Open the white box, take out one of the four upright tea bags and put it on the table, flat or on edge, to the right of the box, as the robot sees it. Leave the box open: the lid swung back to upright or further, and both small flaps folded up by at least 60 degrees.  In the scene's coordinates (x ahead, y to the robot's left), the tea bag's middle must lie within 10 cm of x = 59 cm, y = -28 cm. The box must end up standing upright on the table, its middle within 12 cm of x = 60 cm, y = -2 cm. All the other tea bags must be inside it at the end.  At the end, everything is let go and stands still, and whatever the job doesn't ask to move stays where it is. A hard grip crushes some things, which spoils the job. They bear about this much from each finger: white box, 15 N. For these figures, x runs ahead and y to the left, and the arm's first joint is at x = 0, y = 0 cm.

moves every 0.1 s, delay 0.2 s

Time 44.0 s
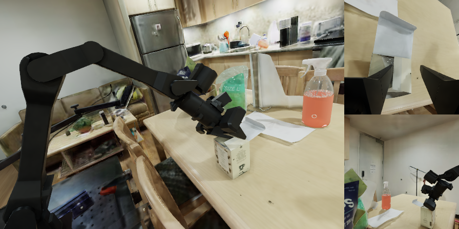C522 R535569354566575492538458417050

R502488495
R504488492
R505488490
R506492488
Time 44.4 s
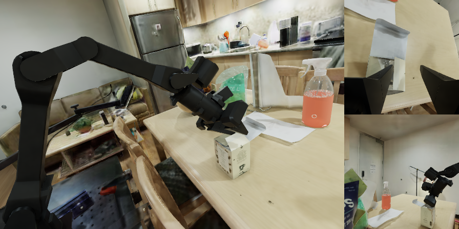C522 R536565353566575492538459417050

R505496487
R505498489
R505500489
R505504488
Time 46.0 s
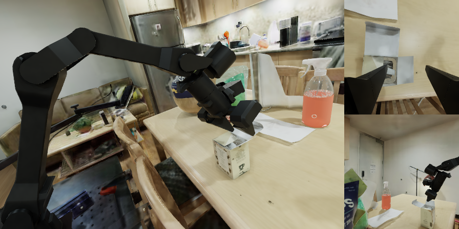C522 R535562349551586502542477412070

R493499510505501507500
R493501509505500507500
R493503509505500509500
R492502509506500509500
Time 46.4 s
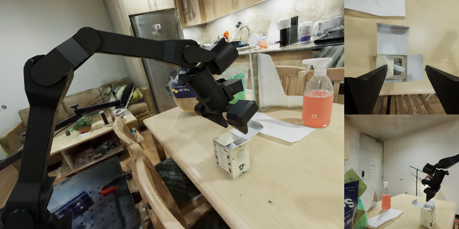C522 R532562354541591508543488410070

R493502508505500508500
R495503506505501507500
R495504505504501507500
R494505506504500507500
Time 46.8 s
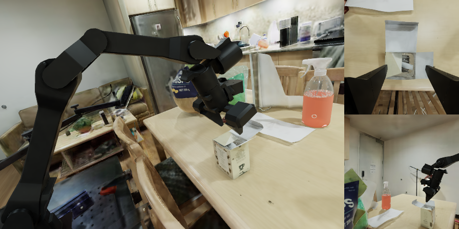C522 R530562357531594514543499410070

R495504506504500506500
R495503504504500506500
R496503503504500506500
R496503504503500505500
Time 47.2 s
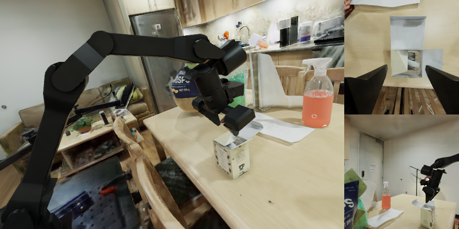C522 R528564359523596519542508409070

R497503503503500504500
R497504503503501504500
R497503503503500504500
R497504503502500505500
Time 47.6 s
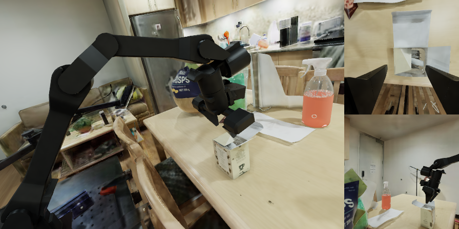C522 R527565360517596523540514410070

R497502504503500505500
R497502503502500504500
R497502502502500503500
R497503503502500504500
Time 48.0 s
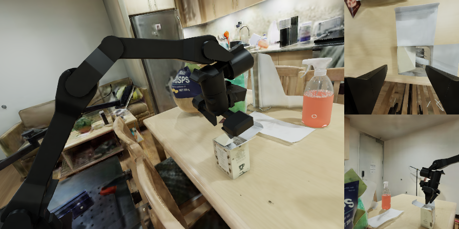C522 R525566361512596526539520410070

R497503503503501504500
R497503503503501504500
R498502501
hold
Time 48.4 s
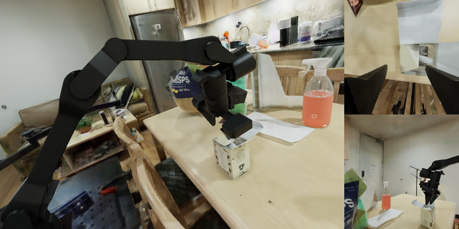C522 R524566362507595529537525411070

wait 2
R498505500500498501500
R497508500499495502500
R497515499499497502500
R499516500
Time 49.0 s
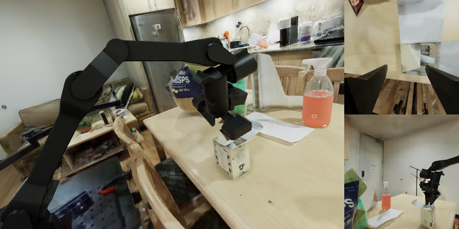C522 R523568363504595531537527411070

R499510501
R500508501
R499511502
R501510504
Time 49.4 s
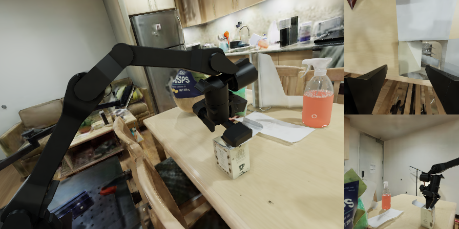C522 R523572362503595530539527412070

R503506505
R503503507
R503502508
R502502506
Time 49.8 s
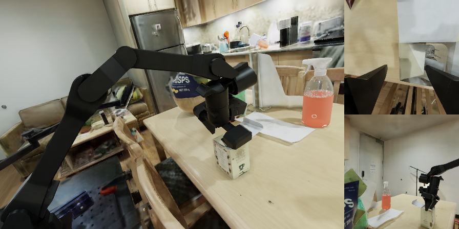C522 R523575364503595530539527412070

R501503504
R500501503
R499499502
R499495503
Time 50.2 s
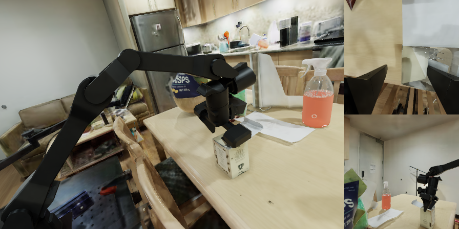C522 R524576366503595530539527412070

R499493503
R501490503
R501491502
R502489503
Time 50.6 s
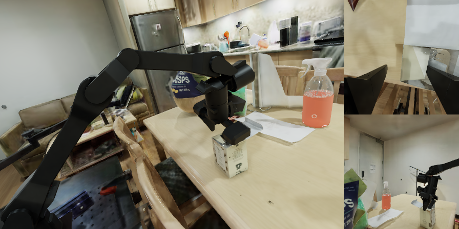C522 R524574367503595530539527412070

R501488503
R500488504501500499500
R500488505502500497500
R499488507502500496500
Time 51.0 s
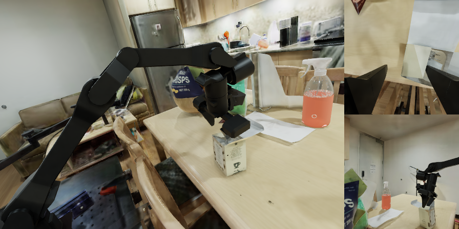C522 R524570369503595530539527412070

R499488508502500495500
R496492510501498494500
R494495511500495494500
R493498509500495495500
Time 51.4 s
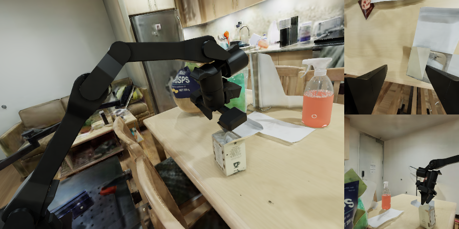C522 R524565372508594533541527413070

R493498510499494495500
R492499511498493494500
R493500510498493495500
R492501509497490494500
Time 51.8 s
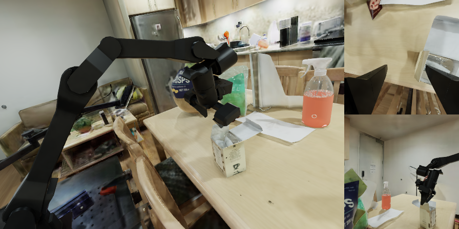C522 R521563376513594533549523416070

R491503508495487493500
R493504506496491495500
R498501503498495498500
R502499499499497499500
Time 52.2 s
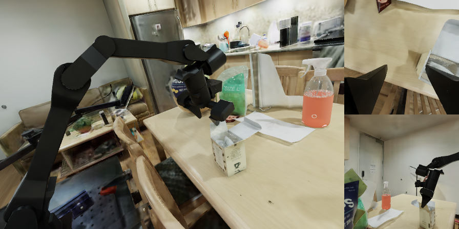C522 R518564380516594531563514424070

R505496496497493497500
R506497494495489496500
R509493494493486495500
R510492493492485494500
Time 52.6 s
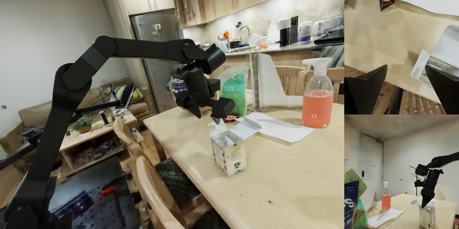C522 R519563379516594529569510429070

R509493491492484494500
R509494490493483494500
R509497489493483494460
R508501487492484494460
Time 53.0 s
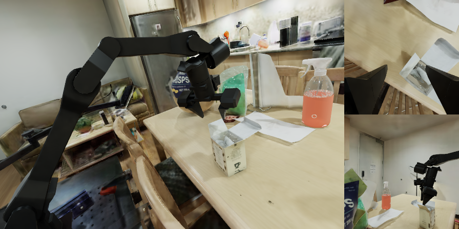C522 R523560376517596524584499445070

R504502492495490496467
R504502491495491496489
R504502489494488495509
R503501492496490496500
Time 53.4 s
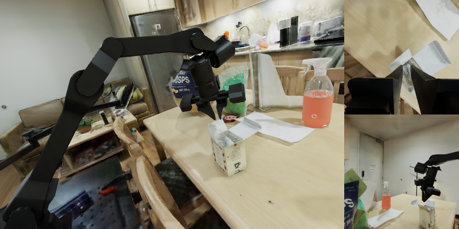C522 R525560372519596520592490463019

R504502491495490497500
R504505491494489498500
R504504492495490498500
R503505493495490498500
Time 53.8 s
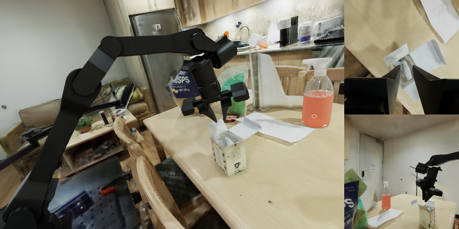C522 R526561369521596517596483478021

R503506493495490498500
R502507494494489499500
R501504497497494500500
R502504496497495500500
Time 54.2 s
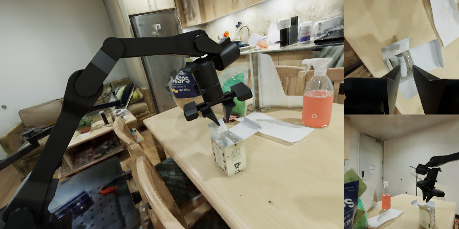C522 R527562366521597515598480493021

R502506496497494500500
R501506496496492500500
R501506496496493500500
R502504497497494500500
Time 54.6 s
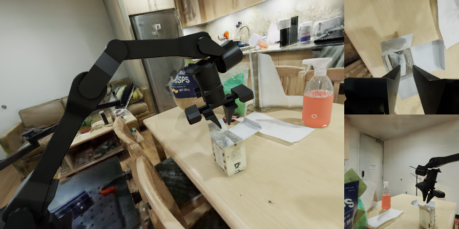C522 R528564365519597512598480504021

R501505498497495500500
R501504498497495500500
R500505497497495500500
R501504497497494500500
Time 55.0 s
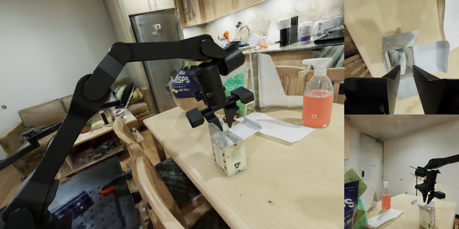C522 R528566364518598510597481513021

R501505497497494500500
R502504497497495500500
R501504497498497500500
R501504498498496500500
